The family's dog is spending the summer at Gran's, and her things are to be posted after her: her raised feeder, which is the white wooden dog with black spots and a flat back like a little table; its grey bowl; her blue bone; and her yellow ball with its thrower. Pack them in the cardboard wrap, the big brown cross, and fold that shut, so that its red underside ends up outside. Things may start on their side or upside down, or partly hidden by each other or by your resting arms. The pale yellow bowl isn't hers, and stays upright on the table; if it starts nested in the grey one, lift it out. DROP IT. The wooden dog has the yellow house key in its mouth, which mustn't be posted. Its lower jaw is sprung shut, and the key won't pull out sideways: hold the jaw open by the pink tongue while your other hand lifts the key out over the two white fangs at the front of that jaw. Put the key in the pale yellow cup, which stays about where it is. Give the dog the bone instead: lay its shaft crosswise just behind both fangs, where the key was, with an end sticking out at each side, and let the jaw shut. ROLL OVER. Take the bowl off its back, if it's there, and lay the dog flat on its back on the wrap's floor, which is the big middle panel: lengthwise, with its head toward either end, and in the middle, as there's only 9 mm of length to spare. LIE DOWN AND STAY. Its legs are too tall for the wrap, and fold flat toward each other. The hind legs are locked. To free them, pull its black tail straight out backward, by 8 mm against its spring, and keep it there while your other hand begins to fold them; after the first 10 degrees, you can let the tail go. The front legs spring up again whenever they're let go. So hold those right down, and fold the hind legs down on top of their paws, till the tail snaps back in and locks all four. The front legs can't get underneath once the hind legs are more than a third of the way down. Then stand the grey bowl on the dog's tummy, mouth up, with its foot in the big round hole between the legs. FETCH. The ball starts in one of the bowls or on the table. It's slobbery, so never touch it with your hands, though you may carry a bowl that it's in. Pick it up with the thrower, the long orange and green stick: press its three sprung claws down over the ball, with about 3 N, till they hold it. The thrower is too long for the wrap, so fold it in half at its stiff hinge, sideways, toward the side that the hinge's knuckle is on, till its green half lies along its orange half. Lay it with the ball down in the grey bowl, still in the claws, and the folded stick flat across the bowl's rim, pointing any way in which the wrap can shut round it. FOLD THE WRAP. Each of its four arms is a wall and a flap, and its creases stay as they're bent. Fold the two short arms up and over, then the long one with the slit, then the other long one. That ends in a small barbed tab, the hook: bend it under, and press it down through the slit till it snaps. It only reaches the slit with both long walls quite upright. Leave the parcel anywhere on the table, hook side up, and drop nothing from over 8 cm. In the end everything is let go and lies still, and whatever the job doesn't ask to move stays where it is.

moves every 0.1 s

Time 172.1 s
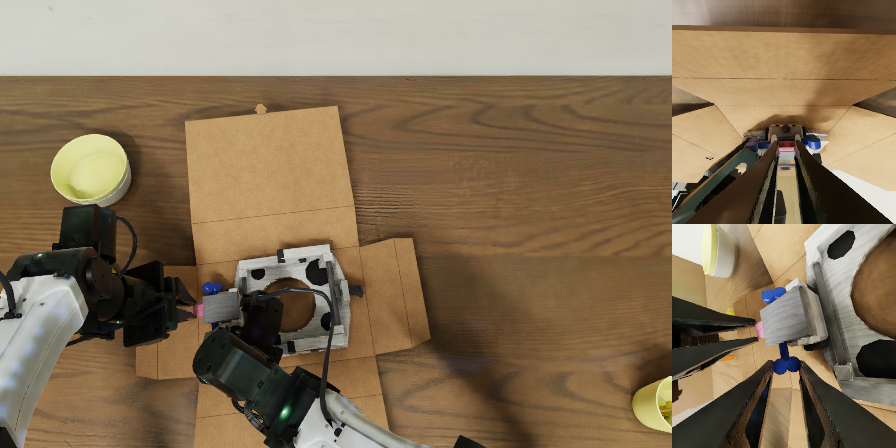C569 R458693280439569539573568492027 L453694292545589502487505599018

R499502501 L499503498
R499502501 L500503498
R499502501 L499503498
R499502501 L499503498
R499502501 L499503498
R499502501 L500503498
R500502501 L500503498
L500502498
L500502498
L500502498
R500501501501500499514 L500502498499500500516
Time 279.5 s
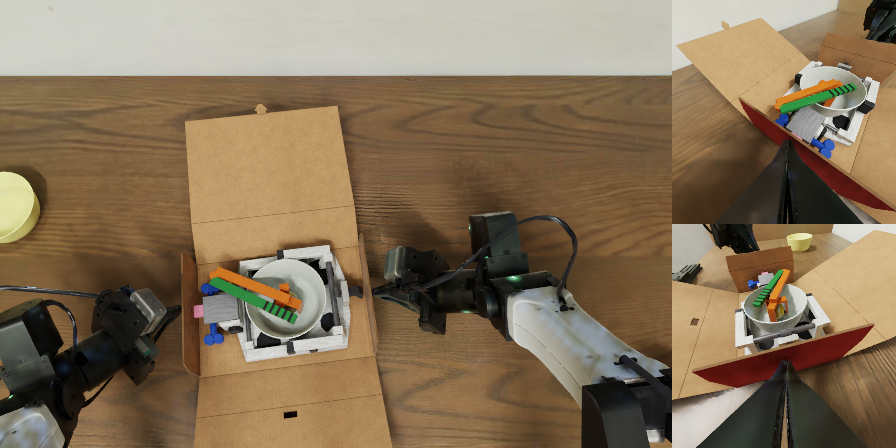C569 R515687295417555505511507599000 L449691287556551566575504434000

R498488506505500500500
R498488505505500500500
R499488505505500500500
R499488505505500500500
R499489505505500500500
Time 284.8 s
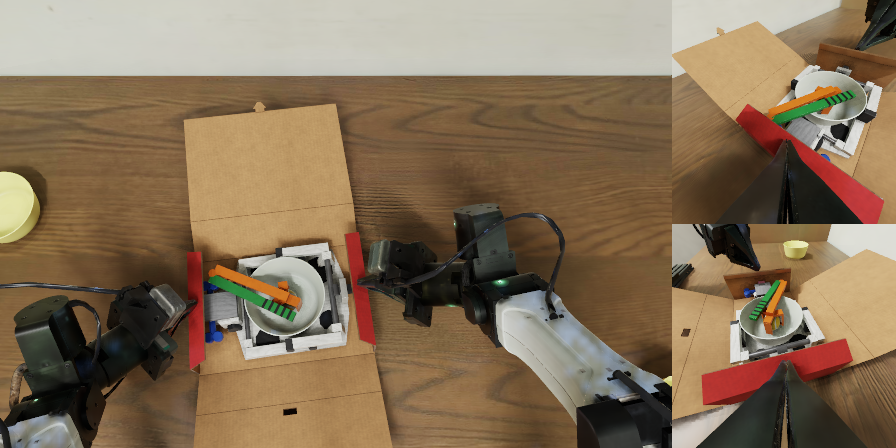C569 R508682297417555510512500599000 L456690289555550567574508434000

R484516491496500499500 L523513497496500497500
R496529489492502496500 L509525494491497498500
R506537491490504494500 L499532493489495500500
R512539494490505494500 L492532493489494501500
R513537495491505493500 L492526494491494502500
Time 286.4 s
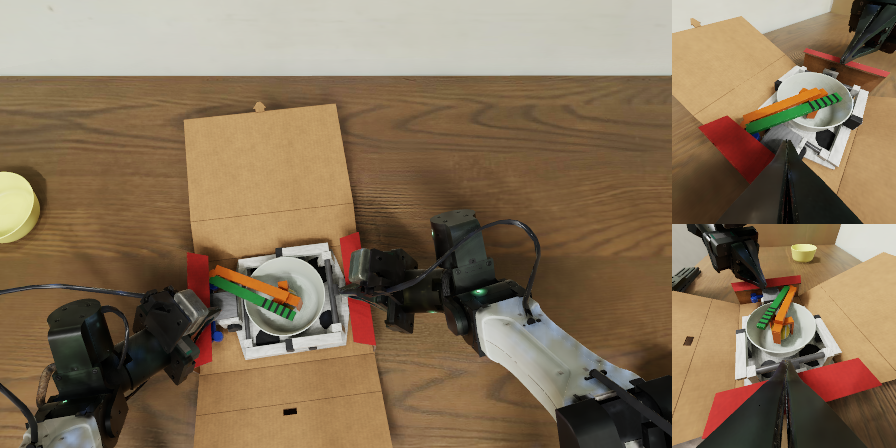C569 R503684294416554507509502600000 L462693287558551564573501432000

R505504502 L493496506502497502500
R505504503 L493496506502497502500
R505504503 L493496506502497503500
R505504503 L494496506502498502500
R505504503 L495497505
R505504503 L496498504
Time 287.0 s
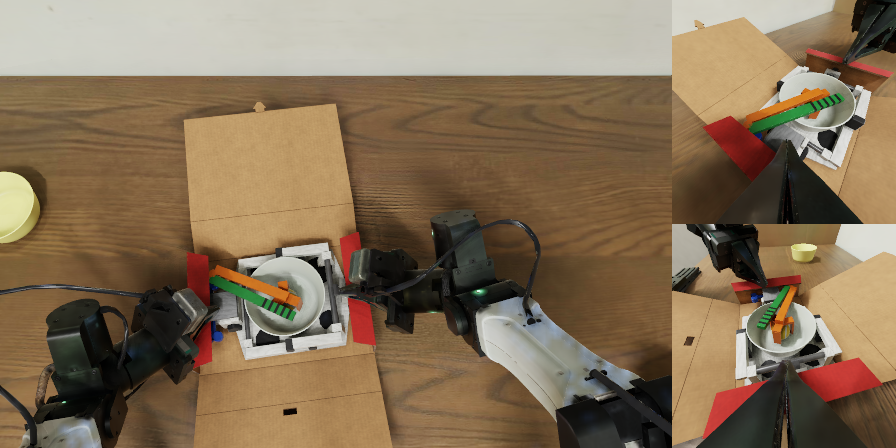C569 R503684294416554506509502600000 L462693287557551565574503433000

R505504503 L497498504
R505503503 L497498504
R505503503 L497498504
R505503504 L497498504
R505503504 L497498504
R505503504 L497498504
R505503504 L497498504
R505503504 L497498504
R504503504 L497497504
R504503504 L498499503
R504503504
R504503504
R504503504
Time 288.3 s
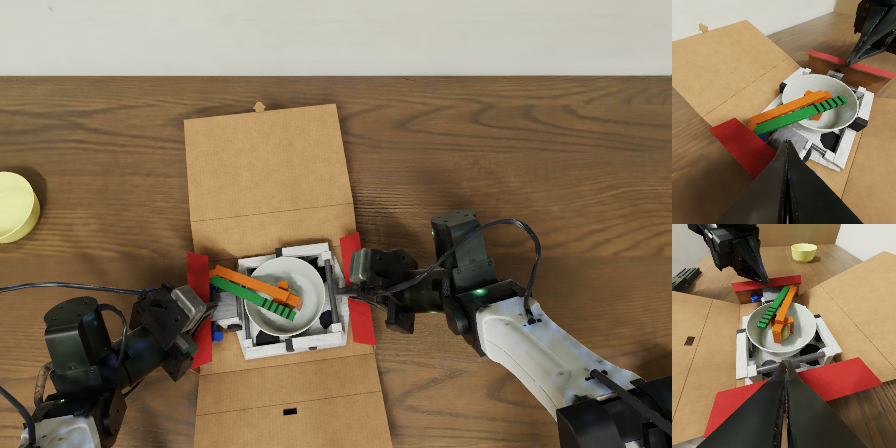C569 R504684294416554506509503600000 L461692288556550565574504433000

R504489504505502500500 L499486502505500502500
R503474505509502501500 L498471505511500503500
R510472491508500502500 L495460513512501501500
R515474476505497504500 L493458519509503499500
R520484465502495504500 L492460521505504497500
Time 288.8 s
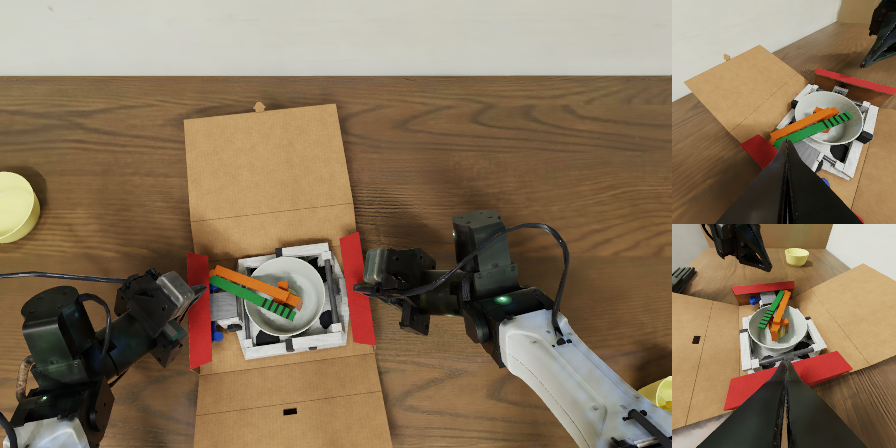C569 R509678292417555512513498599000 L458681294555545571575511435000

R517491458501493505500 L492464524504507496500
R514493455502491507500 L492470527503508495500
R512494453502490507500 L492475529502508495500
R505494466503491507500 L497483517502507495500
R502496466504491508500 L496485519503507495500
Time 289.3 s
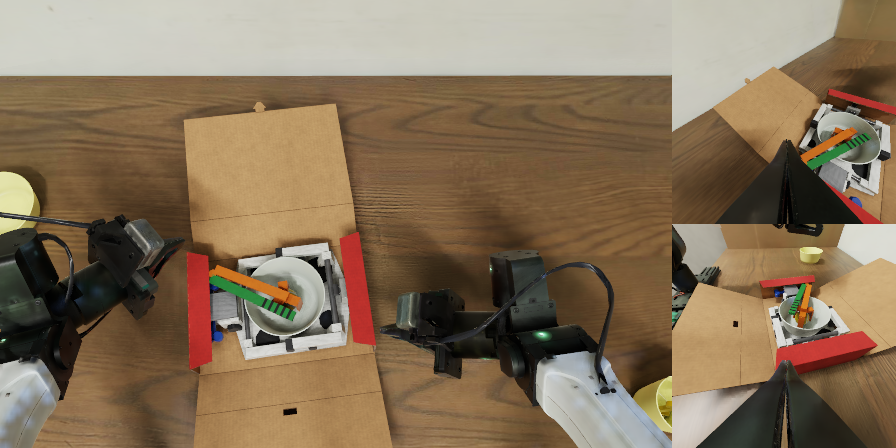C569 R517678278416554508509500600000 L453670306560541569572511432000

R502500461502492508500 L493488524501507495500
R504504452500492508500 L489488532501507494500
R501500465502493507500 L494490521502506496500
R500500466502493507500 L494493521502507495500
R502502462502493508500 L493495525501507495500
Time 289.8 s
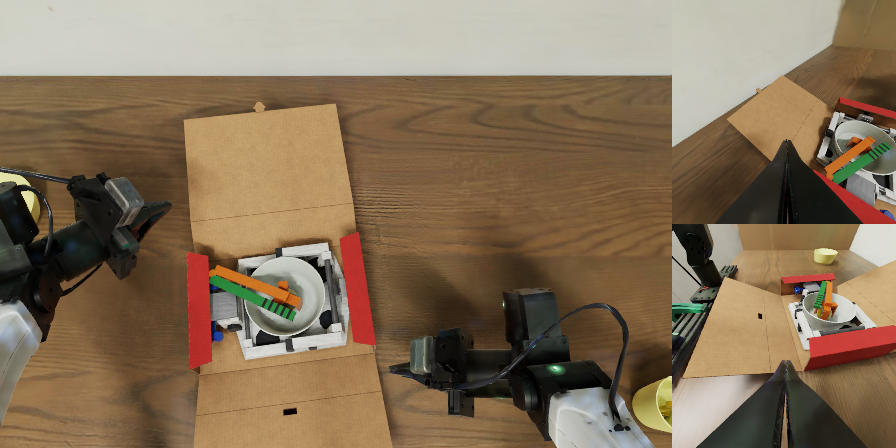C569 R521681265415552503504501600000 L448666319564537567569509428000

R504505454501492508500 L488496534501507494500
R501501467502493508500 L493497522501506495500
R501503470504493508500 L493499522502506495500
R503507466503494508500 L492502525501506495500
R505512459502494508500 L489505532501507494500
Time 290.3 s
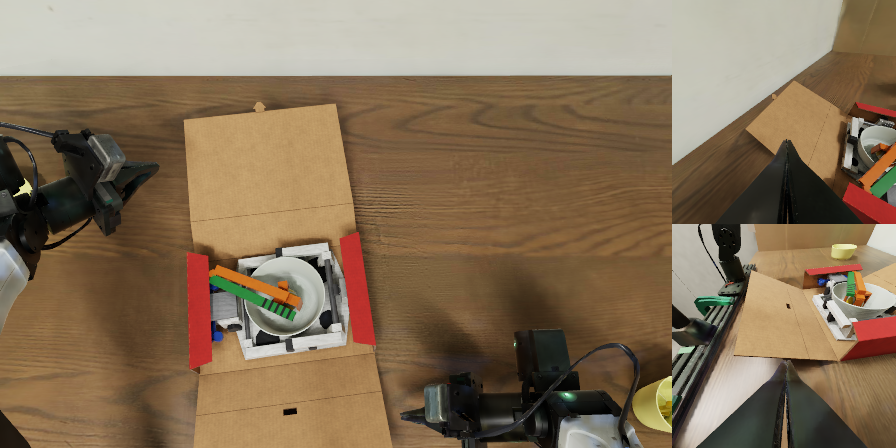C569 R524685252413550497500505600000 L443666331568534565567508426000

R502506471504494508500 L493506521500506495500
R500509477506494508500 L493508521501506495500
R501514478505495508500 L492509525502506495500
R502519473502496507500 L489514531502506494500
R500512481503497507500 L493514519500505494500
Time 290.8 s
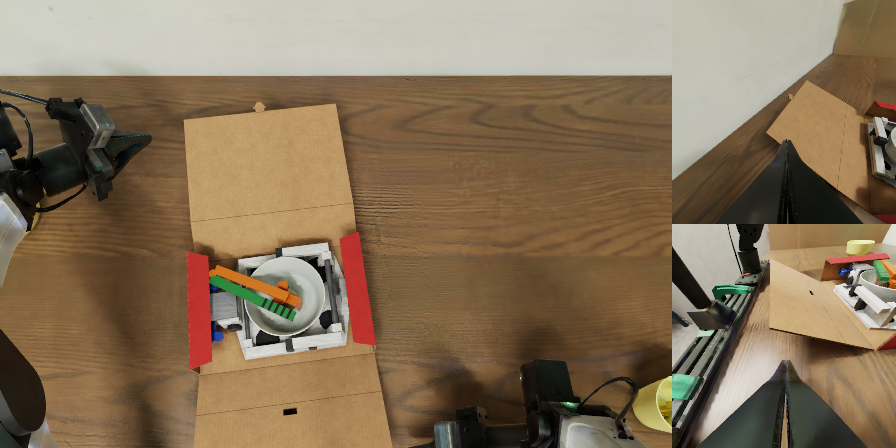C569 R527692242412547492495507600000 L438670344572531562563507423000

R496511489504498506500 L494518517500506494500
R494513495505499505500 L493519519501506494500
R493514494501499505500 L492524523502507494500
R493508492497500505500 L494522514500506494500
R493502492496500505500 L497521509500505495500
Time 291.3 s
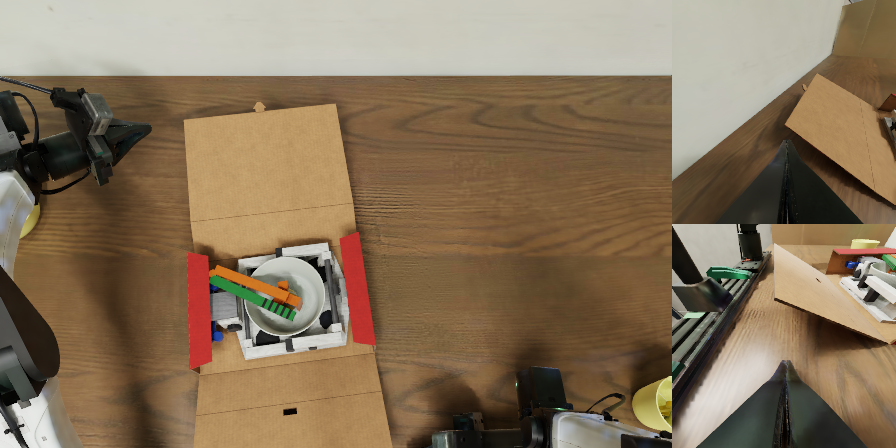C569 R527700240412547493493501600000 L434679354576528559560504420000

R493497492497500505500 L499516507501505495500
R494496493497500506500 L499515506501505495500
R494495493497500506500 L499517503500504495500
R494495494498500506500 L499516502500504496500
R494495496499500505500 L500512501500503496500
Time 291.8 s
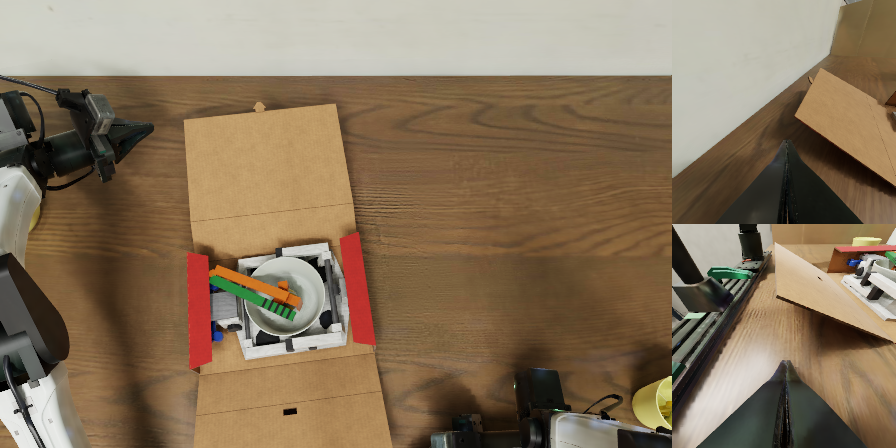C569 R527700240412547493493502600000 L433684358578526557558504419000

R494495496499500505500 L500510501501503496500
R494495495498500505500 L500510500500503496500
R494494495498500505500 L500511501500503496500
R494494495498500505500 L500511500499503496500
R495495496499500505500 L501509498499503496500
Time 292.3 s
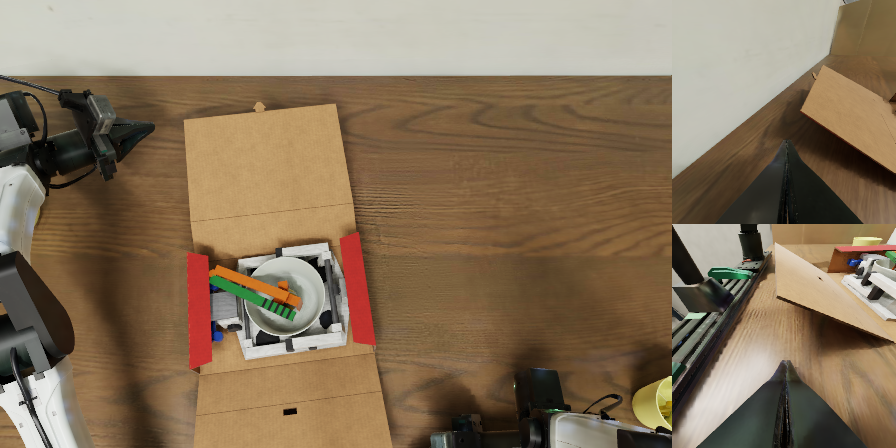C569 R527700240412547492493502600000 L432687360579525556557505418000

R495495496499500505500 L501507497499503496500
R495495496499500505500 L501505496499503496500
R495495497499500505500 L501504496499502496500
R495495497499500505500 L502505496500502497500
R495495497500500505500 L502505496499502497500
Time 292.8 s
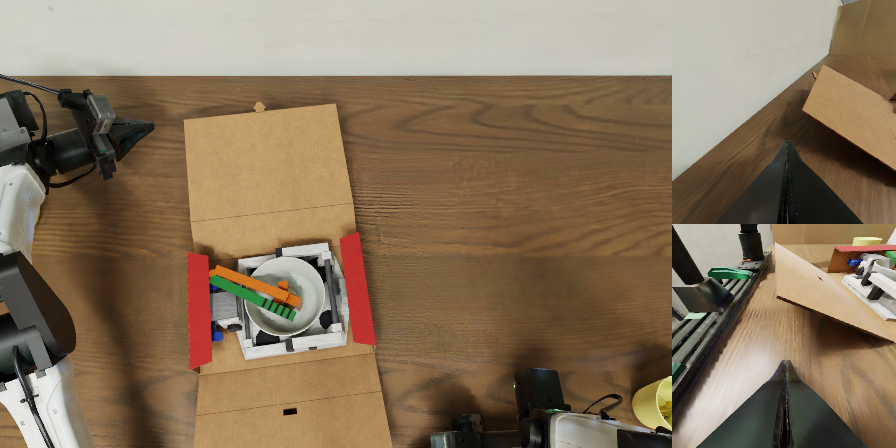C569 R527700240412547492493502600000 L432687360579524556557505418000

R495495497499500505500 L502506495498502496500
R495495497499500505500 L502506495498502496500
R495495497500500505500 L503506495498502496500
R495495497500500505500 L502506495498502496500
R495495497499500505500 L502506495498502496500
R495495496499500505500 L502506495498502496500
R495495497499500505500 L503506495498502496500
R495495497500500505500 L502506495498502496500
R495495497499500505500 L502506496498502497500
R495495497499500505500 L502507496498501497500
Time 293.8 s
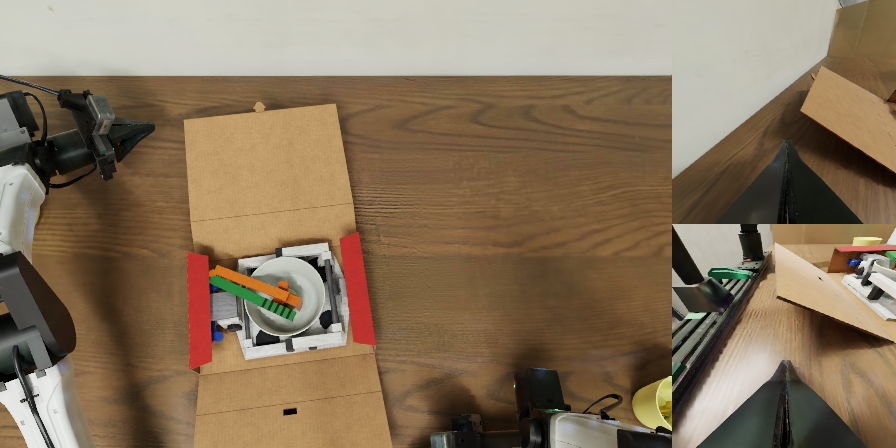C569 R527700240412547492493502600000 L432687360580523556556504417000

R495495497500500505500 L501506497
R495495497500500505500 L501505497498501497500
R495495496499500505500 L502506495497501497500
R495495496499500505500 L502506495497501497500
R495495496499500505500 L502506495497501497500
R495495497500500505500 L502507495497501497500
R483494496500500505500 L502506495497501497500
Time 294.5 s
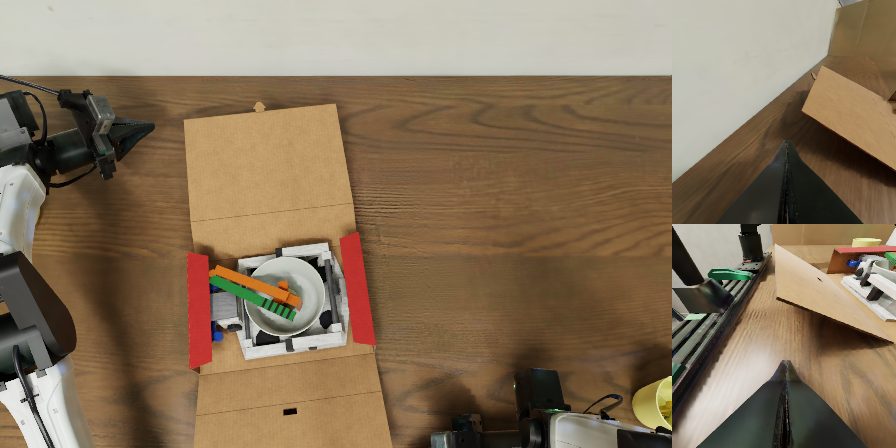C569 R526700240412547493492499600000 L432687360580523556556506417000

R471494495500500505500 L502506495497501497500
R466486492492502505500 L502506495497501497500
R468481488481505505500 L502506495497501497500
R478476490478506503500 L502506495497501497500
R486473495479507501500 L502507496497501497500
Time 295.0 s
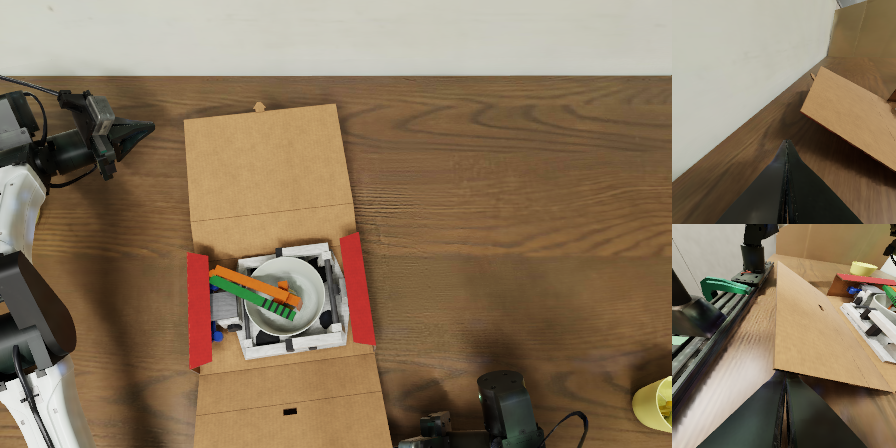C569 R515694240410544494491493599000 L432687360580522555556505417000

R491470504486509500500 L501506496497501498500
R492467511492511501500 L501505497
R492465517495513502500 L500504500
R491463521496515502500
R489465525496518501500
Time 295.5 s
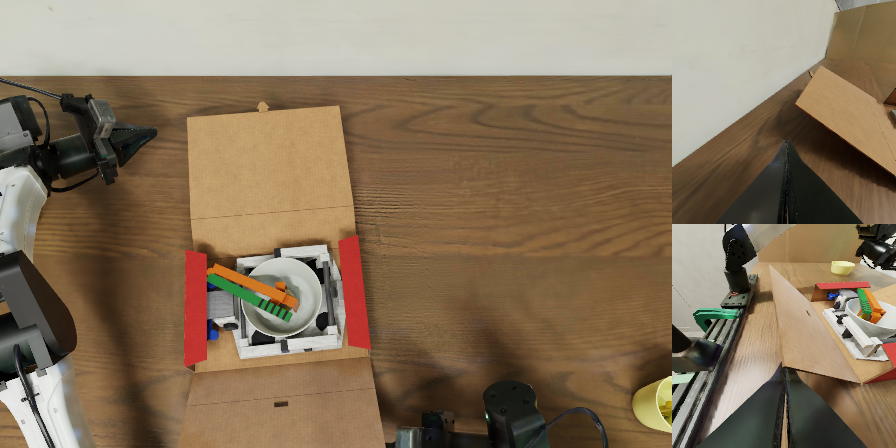C569 R513683243410544505505499600000 L433689358581523554556500417000

R488465529496522500500 L499499502
R486467531496525499500 L499498502
R486467535496527499500 L499498502
R483470536496530498500 L499497502
R481472538496532497500 L499497502
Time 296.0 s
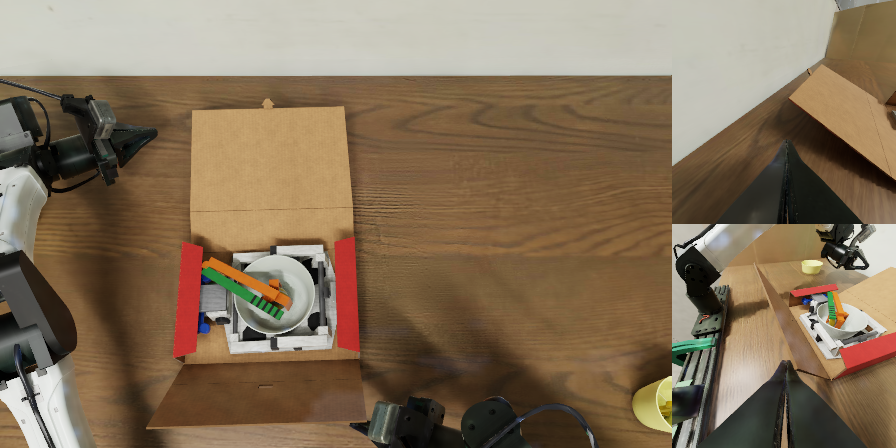C569 R506674250416548524529502596000 L433689358581523554555500417000

R480474538496533497500 L499497502
R480475540497534498500 L500497502
R483481538497532497500 L500497502
R485484534498529498500 L499497502
R488483529500525500500 L499497502
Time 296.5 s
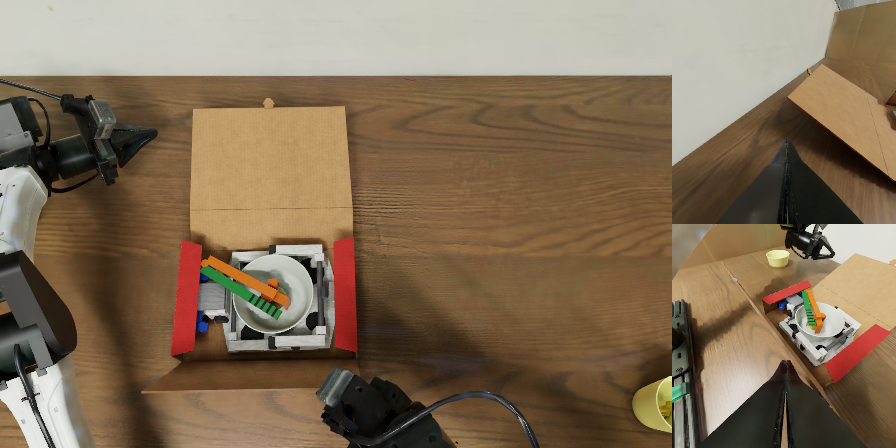C569 R496670259431557543555503584000 L433689358581523554555500417000

R493485522501518501500 L500497502
R494485518501515502500 L500497502
R492485516501512502500 L500497502
R490485515501511502500 L500497502
R490484514501510502500 L499497502
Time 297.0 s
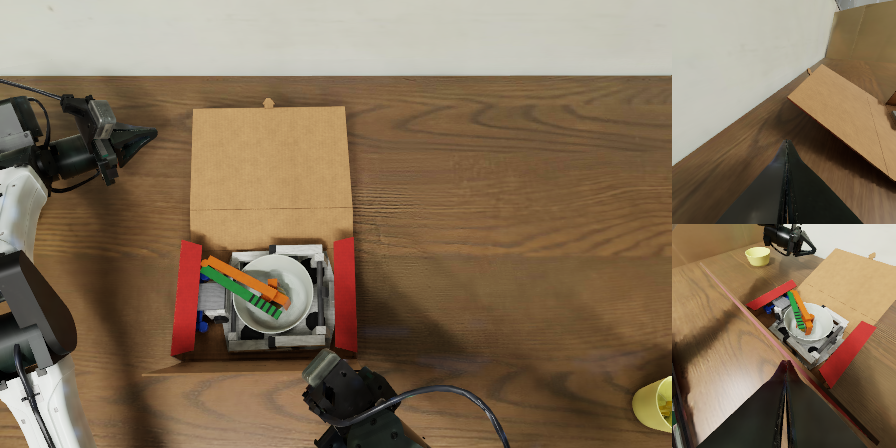C569 R493669264439560551565503576000 L433689358581523554555500417000

R490484512501510502500 L499497502
R489484512502510502500 L500498502
R489484512502509503500
R492485510502508503500
R495486508502506503500
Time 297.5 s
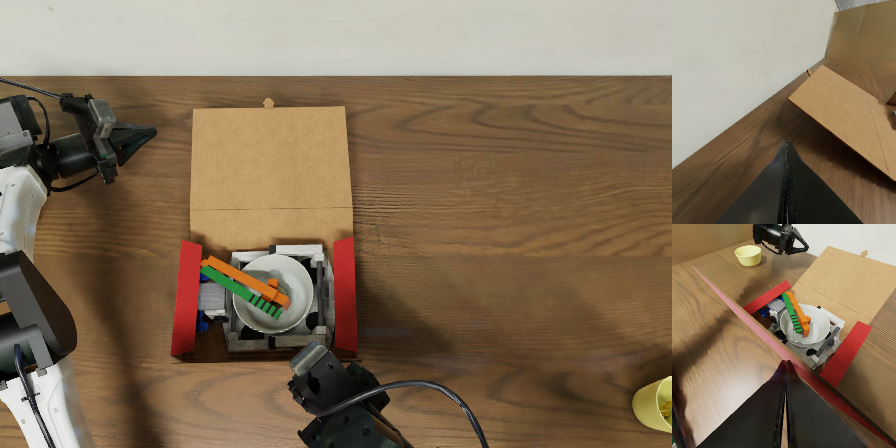C569 R491669266443562554570502571000 L432689359581523554555501417000

R495486507503505503500
R495486507503504503500
R495486507503504503500
R495486506503503503500
R496486506503503503500
R496486506503503504500
R495486506503503504500
R496487506503503503500
R496487506503503503500
R496486506503503503500
R495486506503503504500
R495486506503503504500
R487489496502502502500
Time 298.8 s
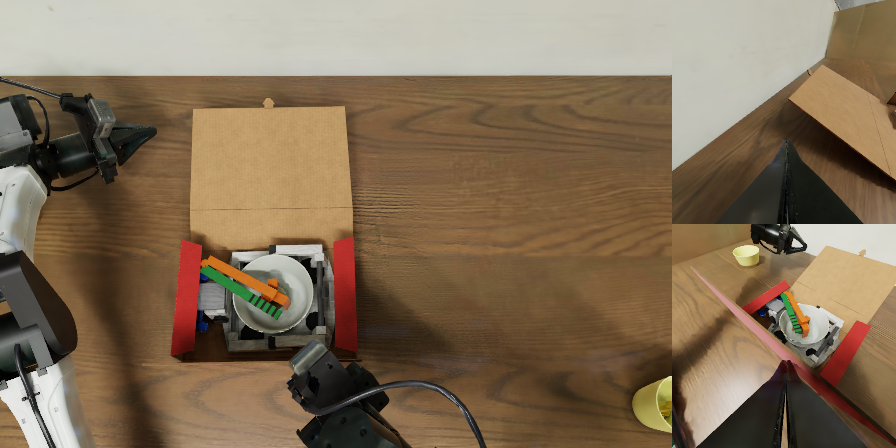C569 R491669266444562555571502570000 L432689359581523554555502417000

R478491486500500501500
R469490488
R466488497
R470485511501503503500
R476484519501503503500
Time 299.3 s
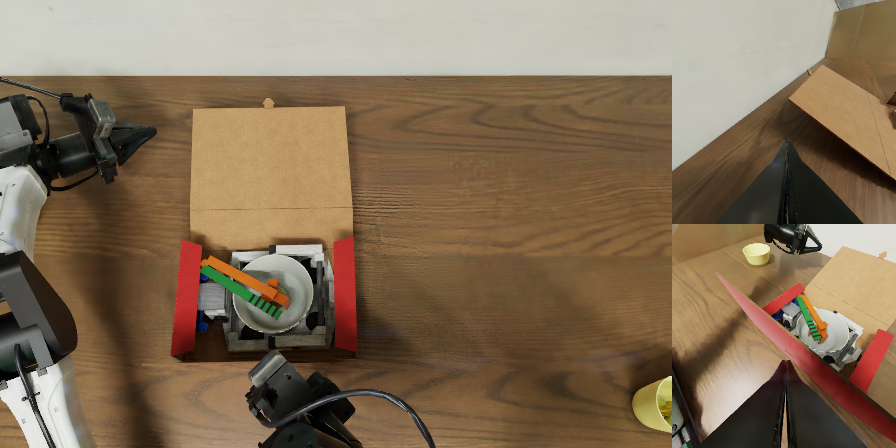C569 R480668263444564553569502572000 L432689359581523554555502417000

R485485525501502503500
R491487528501501503500
R494490520
R494492518
R493492519503500502500
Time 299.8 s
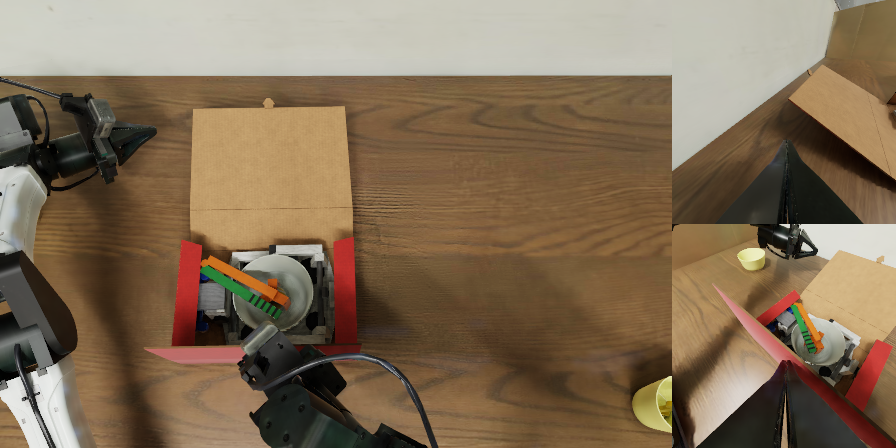C569 R478667270444564552570504571000 L432689359581523554555502417000

R493492520503500502500
R493491515503500502500
R494491514503500502500
R494491514503500502500
R494491516503500502500
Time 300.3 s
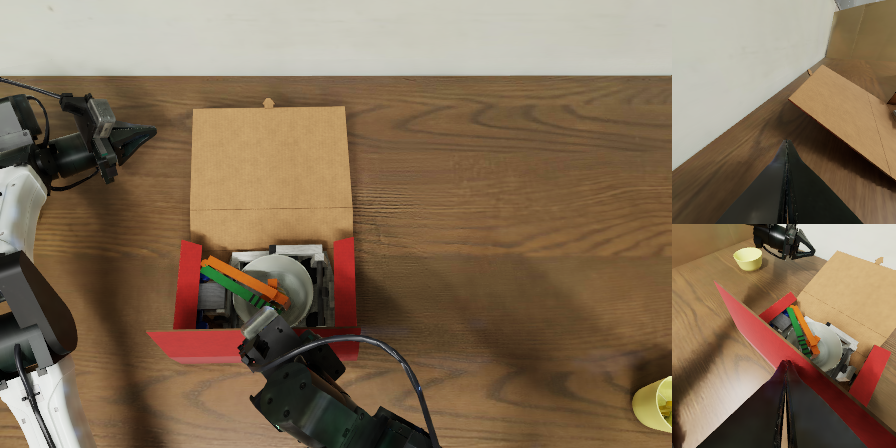C569 R478667274444565552570503571000 L432689359581523554555502417000

R494491516503500503500
R493491516503500503500
R494490515503500503500
R494490512503501502500
R494489509503501502500
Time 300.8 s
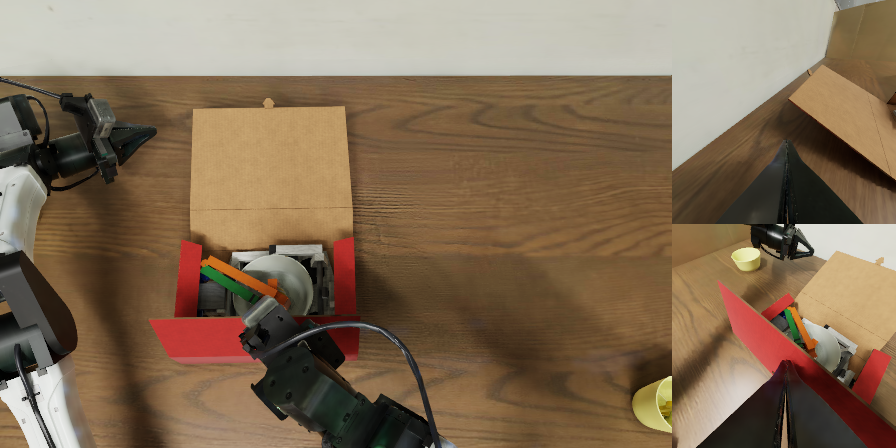C569 R478668277444565552570503571000 L432689359581523554555502417000

R494489509503501503500
R494489508503501503500
R495490508503501502500
R495490508503501502500
R495490508503501502500
R495489508503501502500
R495490508503501502500
R496491506502501502500
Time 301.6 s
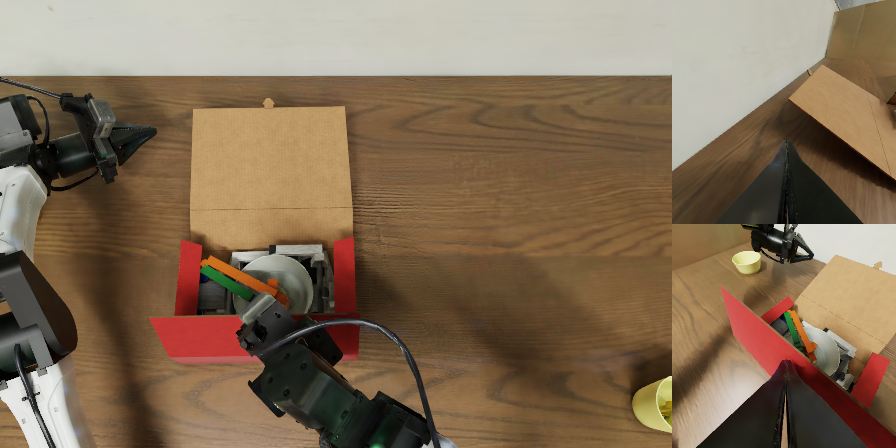C569 R477667278444564552570503571000 L432689359581523554555502417000

R497493505
R497493505
R497493505
R497494505
R497494505
R497494505
R497494505
R497494505
R498495504
R499496502
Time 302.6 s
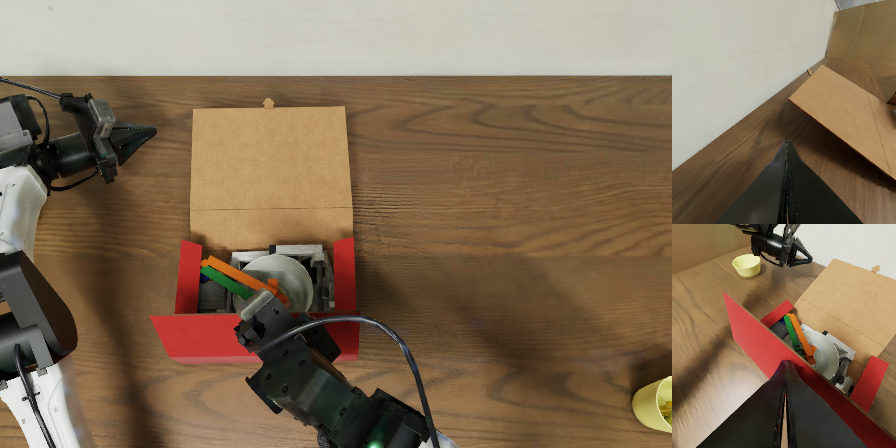C569 R477666279443563553570503571000 L432689359581523554555502417000

R499498501
R499498501
R500498501
R500498501
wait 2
R500504510
R500510519
R501517524
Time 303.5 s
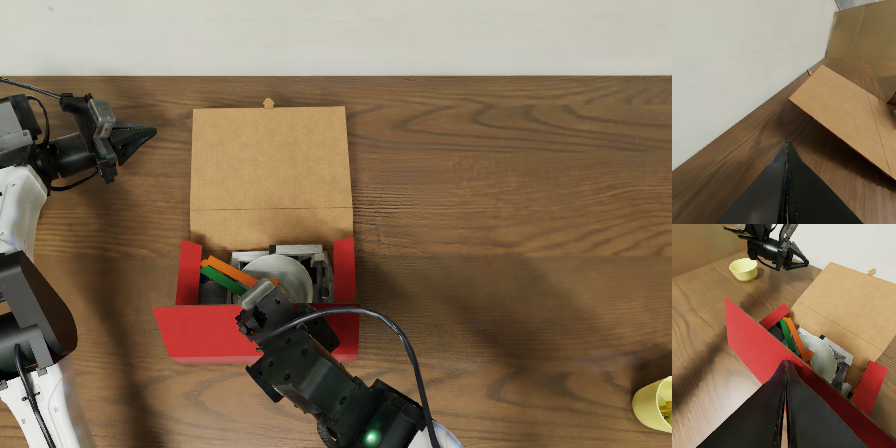C569 R476667283443561555571504570000 L432689359581523554555502417000

R501521524
R500525521
R500528518
R500532513
R500534510499498498500
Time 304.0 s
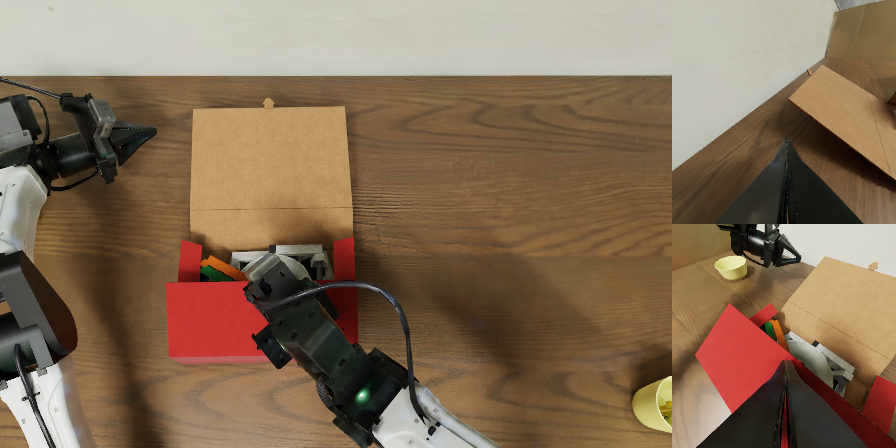C569 R476675293443559556572503569000 L432689359581523554555502417000

R501538503498498497500
R503543498496497496500
R507545490494497494500
R511546485492497492500
R513543482491498491500
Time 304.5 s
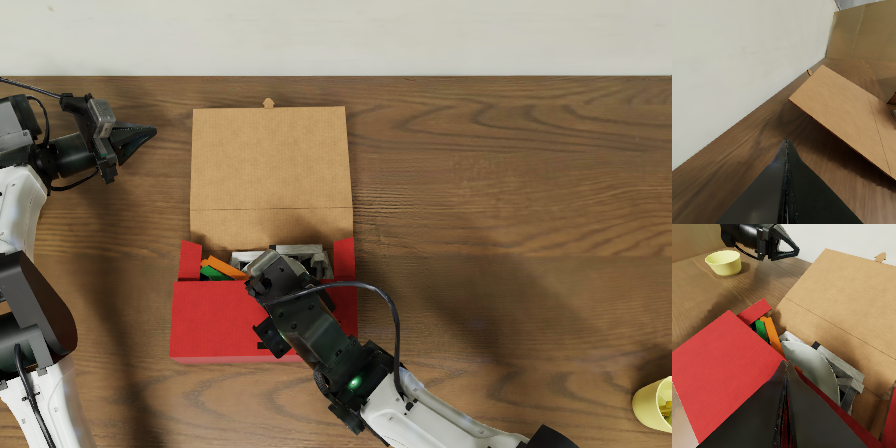C569 R475682297443559557572502569000 L432689359581523554555502417000

R509527486494498494500
R504511490497498498500
R504511490497498498500
R504512489497498498500
R504512489497498498500
R504512489496498498500
R504512489496497498500
R504512489497497498500
R504512489497498498500
R505512489497498498500
R505512489497498498500
R505512489496498498500
R505512489496498498500
R504512489497498498500
R505512489497498498500
R506515488497498498500 L506508506
R506519486496498498500 L513517512501501499500
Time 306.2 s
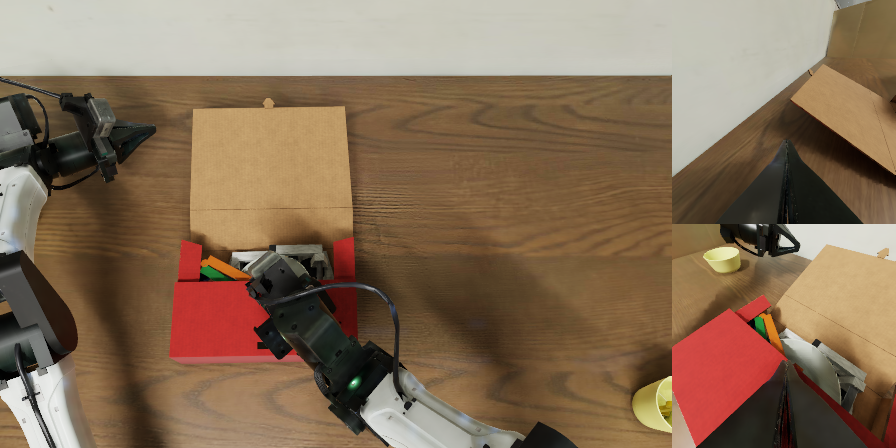C569 R475682296443559557572502569000 L432689360581522555555504417000

R506519486496498498500 L518526515
R506519487496498497500 L524531514495501496500
R506519487496498497500 L529525512494501496500
R506519487495498497500 L530516510494500497500
R505515488495498497500 L531507507493498498500
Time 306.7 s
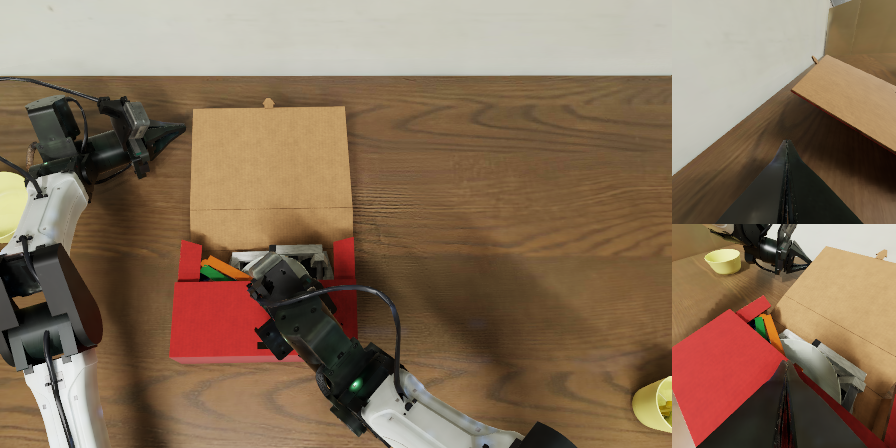C569 R475682296443558558572502569000 L442697366583517553552510415000

R504512490495498497500 L532506503492497498500
R504511490495498497500 L525496496490496499500
R503511490496498497500 L515475494492496500500
R502509491497498498500 L507453495497496502500
R502508491497498498500 L503440497501496503500
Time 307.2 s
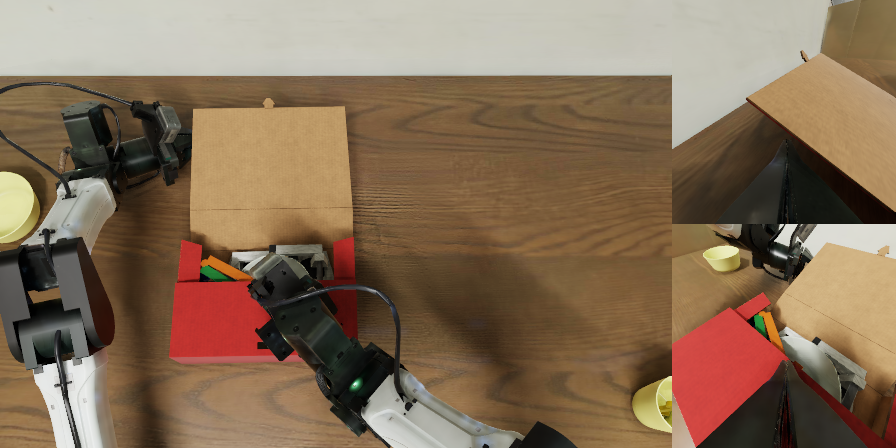C569 R476683296443559557572502569000 L453700363584521550551500414000

R502509491496498498500 L501442493501497503500
R502509491496498498500 L502450487499499503500
R502508491497497498500 L502453483500501503500
R501507491497498499500 L502450482503503504500
R501507491497498499500 L502448479505504505500
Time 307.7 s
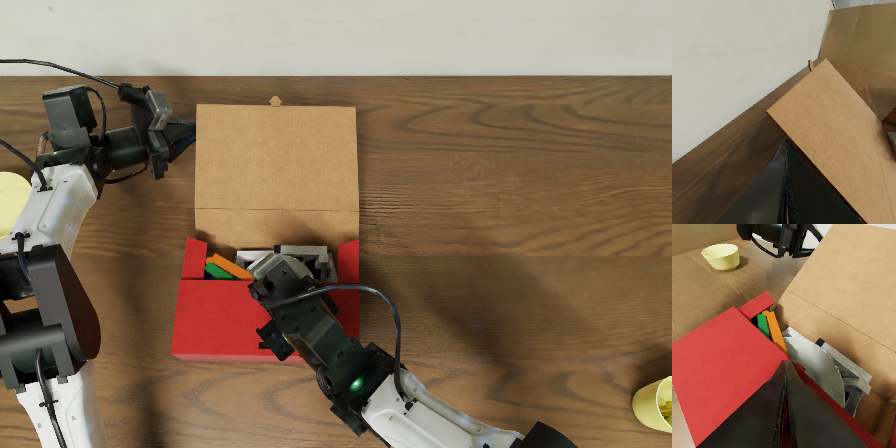C569 R476684296444560557572502569000 L453687358583526549552495415000

R502507491497498499500 L502447477507505506500
R501507491497498499500 L501447476508506508500
R501507491497498499500 L500447476509506509500
R502507491497498499500 L499447478512506510500
R501507491497498499500 L499447477513505510500
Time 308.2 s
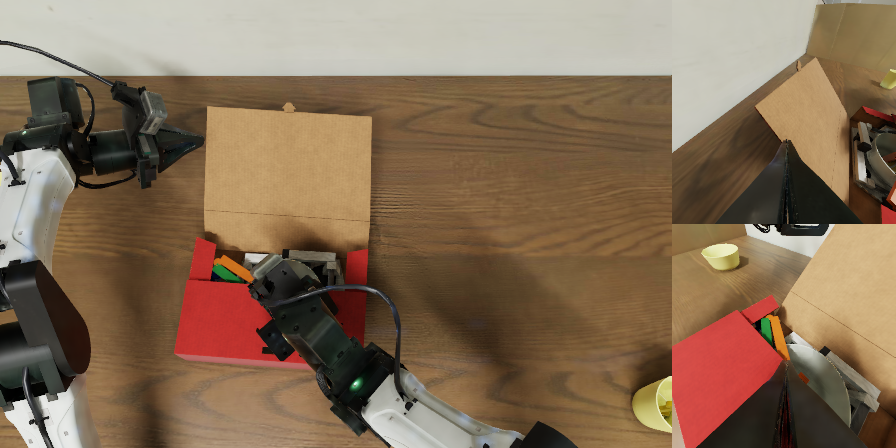C569 R476684296444560557572502569000 L455676346585534540545490411000

R501507491497498499500 L497452476512504511500
R501507491497498499500 L496458473510503511500
R502507491497498499500 L495465471508502511500
R501507491497498499500 L494470468506502511500
R501507491497498499500 L494478467503501509500
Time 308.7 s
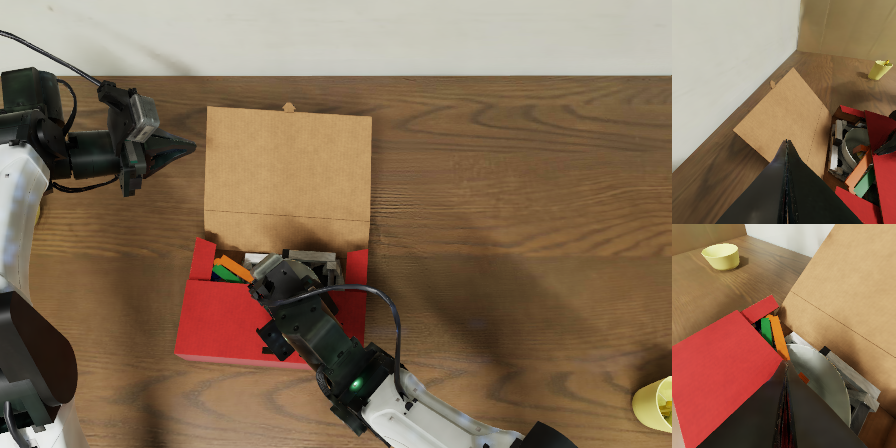C569 R476684296444560557572502569000 L455664335584539537541499409000

R501507491497498499500 L493484468503501508500
R502507492497498499500 L494490476502500507500
R502507492497498499500 L494491477502500506500
R501507491497498499500 L495491476501499505500
R501507491497498499500 L495489476501499505500
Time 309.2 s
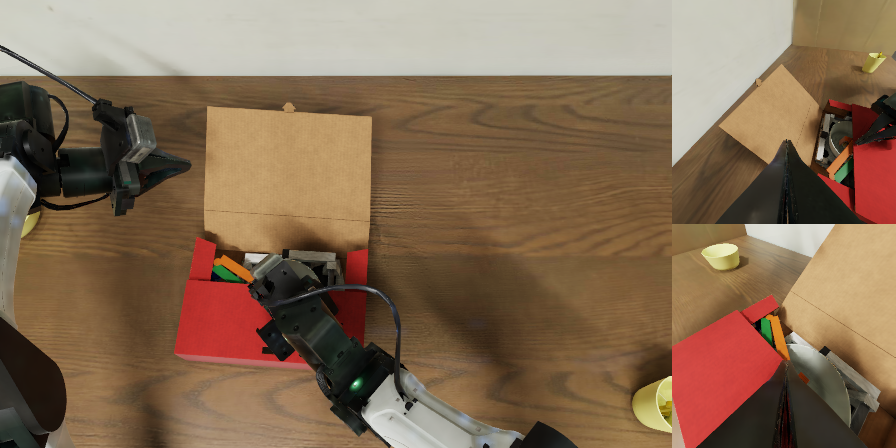C569 R476684296444560557572502569000 L455662327583543536539501408000

R502507492497498499500 L495488481501499504500
R502507492497498499500 L496489483501499504500
R501507492497498499500 L496492483500499504500
R501507491497498499500 L496493482500499504500
R501507491497498499500 L496492482500499504500
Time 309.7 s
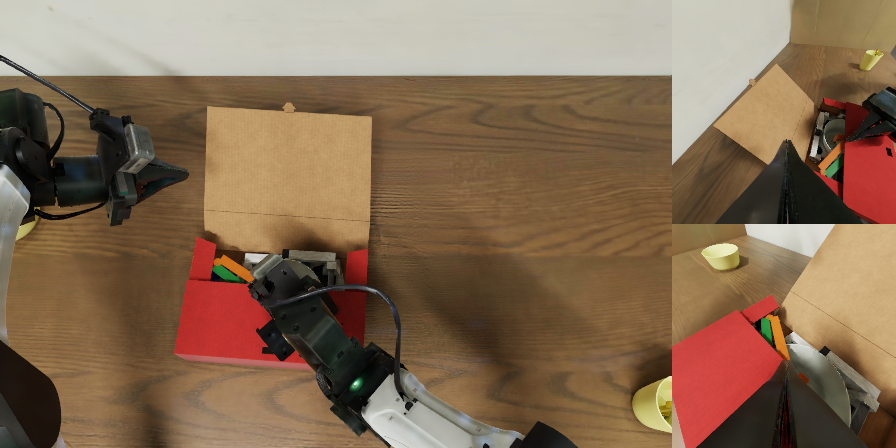C569 R476684296444560557572502569000 L455661323582544536539503408000

R501507491497498499500 L495491482500499504500
R502507492497498499500 L495491483500499503500
R501507492497498499500 L495492485500499503500
R501507492497498499500 L496493488500499503500
R502507492497498499500 L497494490500499503500
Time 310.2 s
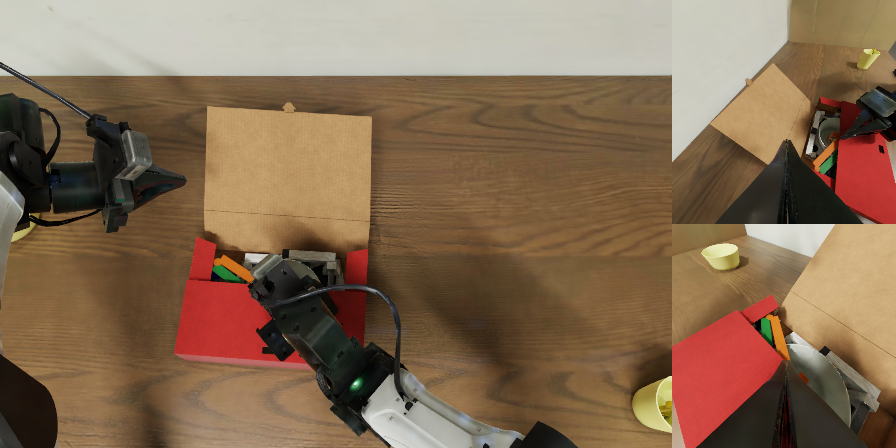C569 R476684296444560557572502569000 L454660321582545535538503408000

R501507492497498499500 L497494490
R501507492497498499500 L497494490
R501507492497498499500 L497494490
R501507492497498499500 L497493490
R501507492497498499500 L497493490
R502506493498498499500 L497493493
R502505494 L497496494
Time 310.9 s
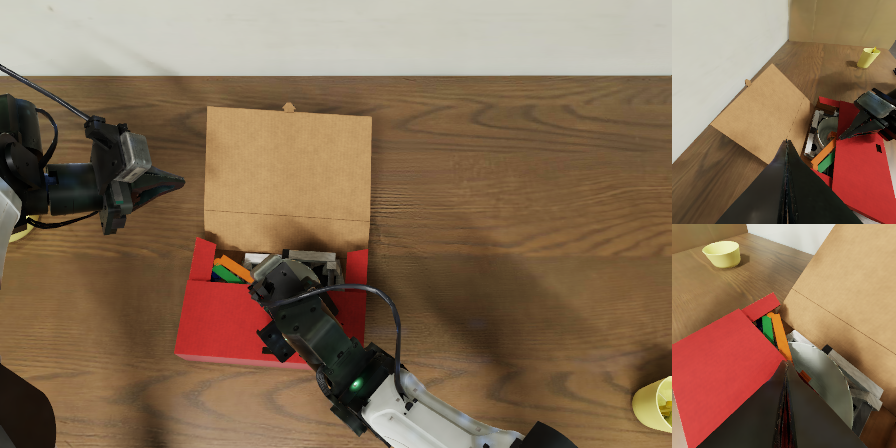C569 R476684295443561556572502570000 L454659320581546536538504408000

R502504495 L497498494
R502504495 L497498494
R502504495 L497498494
R503504496 L497497495
R503504496 L497497495
R502504497 L498497496
R502504497 L498497496
R502504497 L498497496
R502504497 L498497496
R502504497 L499497497
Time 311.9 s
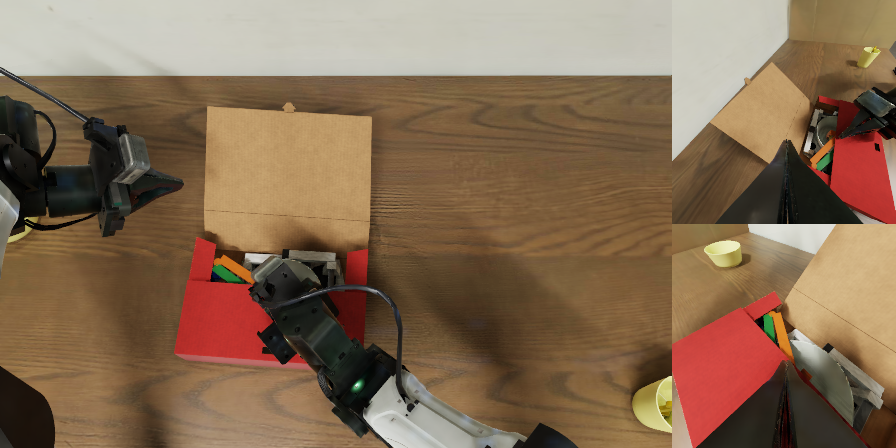C569 R476684295443561555571503570000 L454659319581546536539503408000

R502504498 L499497497
R502504499 L499497497
R502504499 L499497497
R502504499 L499497497
R501504499 L499497497
R501504499 L499497497
R501503499 L499497497
R501504500 L499497497
R502503500 L499497497
R501503500 L499498497
R501504499 L499499498
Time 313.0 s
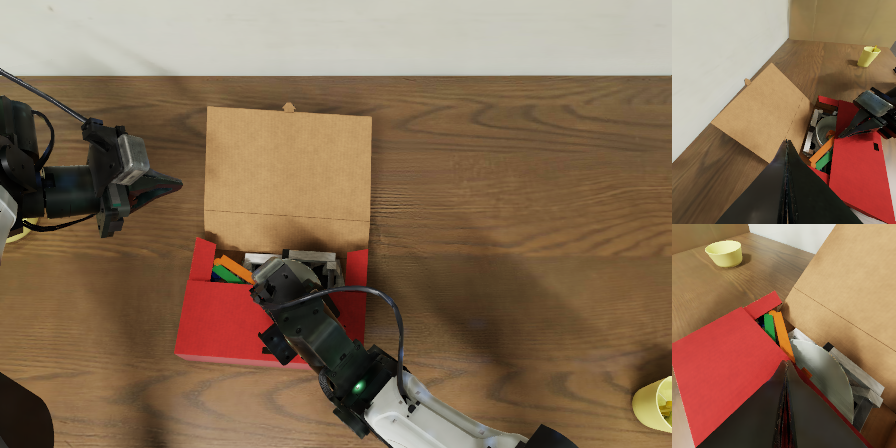C569 R476684294443561555571503570000 L454658319581547536539504408000

R501503499
R501503500
R501503500
R501488500502500502500 L506508491499492501500
R500473501504500504500 L513515482498484501500
R512465500502499509500 L518514475492480500500
R521458502501498513500 L520513475486479497500
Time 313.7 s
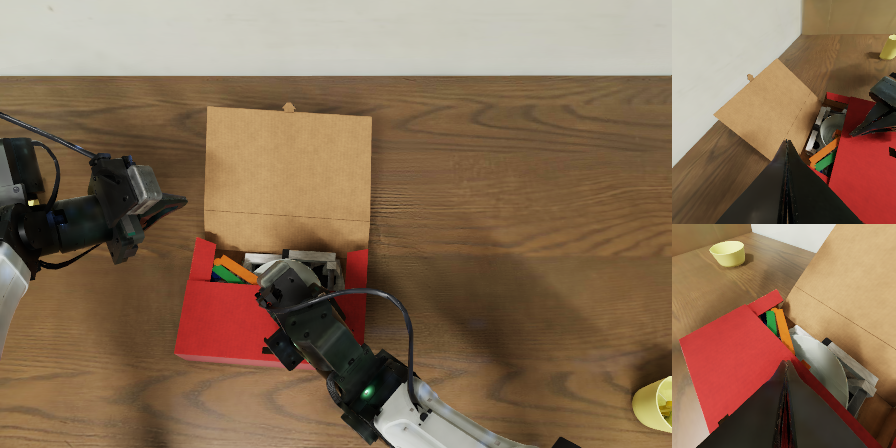C569 R480682292441560554570505571000 L456662314573546550550513415000

R526455504500497516500 L519517481485480497500
R527459509499495516500 L516521483486480497500
R527465510497494517500 L514521485487479498500
R529469512496493517500 L513520485489479499500
R517474506498493513500 L508515491491484499500
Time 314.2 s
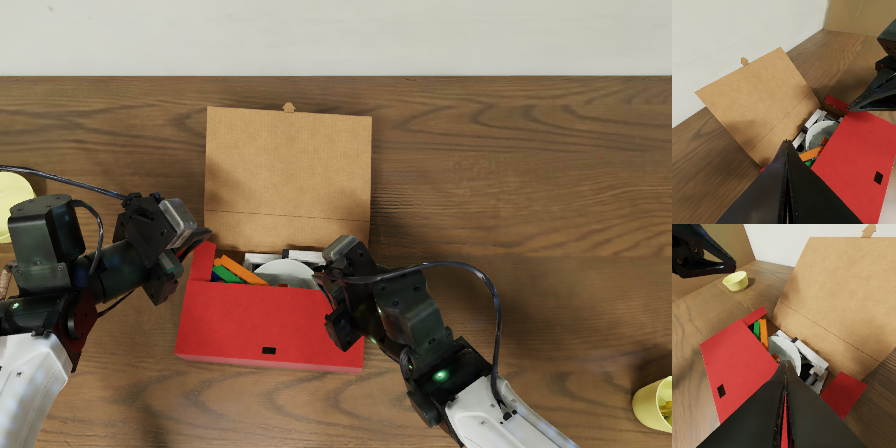C569 R496673297431552550567521571000 L463667306561550561568506427000

R515475510498492513500 L507515492491484499500
R518476516498492513500 L509516492493483500500
R525475523498492515500 L513517488494482500500
R514476519500493512500 L508513493495485500500
R510477524500492512500 L505514493494483500500
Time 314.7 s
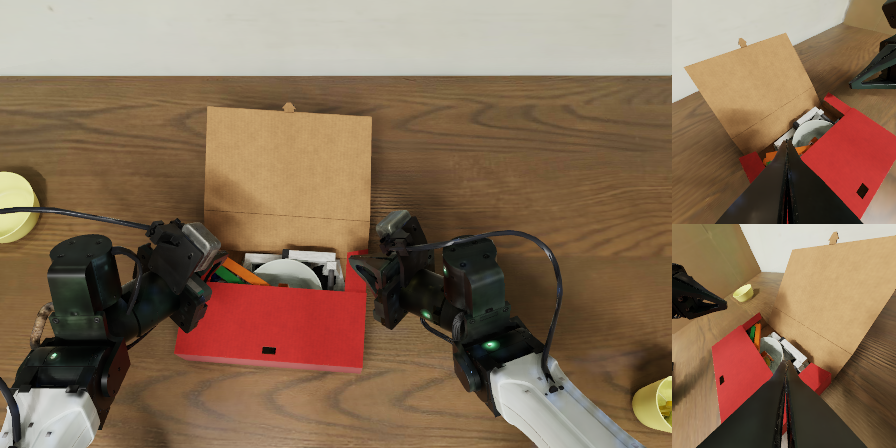C569 R507671302423546544561535571000 L468672301552553567578504437000

R512476530501492512500 L506515492495482501500
R519477538500493513500 L510516488495481501500
R513479529501494511500 L505512494496483501500
R510481529501493511500 L503512495496482501500
R511482534501492512500 L504513494497481501500
